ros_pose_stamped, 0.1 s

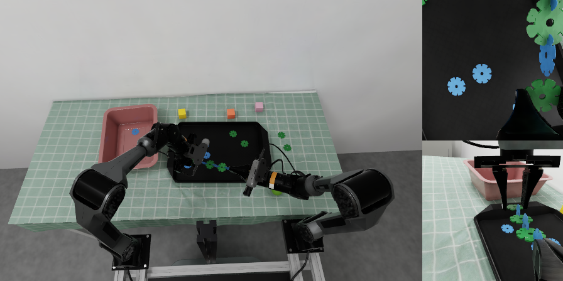R 210 -74 148, 45 84 -30, 89 -42 15, 1. L 277 62 112, 3 -31 -95, -89 42 -16, 31. Camera -111 20 932, 49 -3 -87, -8 -100 -1
right_pose: {position: {x: 0.2103, y: -0.0737, z: 0.1477}, orientation: {x: -0.656, y: -0.466, z: -0.531, w: 0.265}}
right_gripper: {position: 0.0006}
left_pose: {position: {x: 0.2771, y: 0.0624, z: 0.1123}, orientation: {x: 0.521, y: -0.839, z: 0.141, w: 0.072}}
left_gripper: {position: 0.0314}

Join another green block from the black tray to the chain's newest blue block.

right_pose: {position: {x: 0.2104, y: -0.0737, z: 0.1479}, orientation: {x: -0.655, y: -0.466, z: -0.532, w: 0.265}}
right_gripper: {position: 0.0000}
left_pose: {position: {x: 0.2751, y: 0.0606, z: 0.1129}, orientation: {x: 0.521, y: -0.839, z: 0.138, w: 0.074}}
left_gripper: {position: 0.0247}
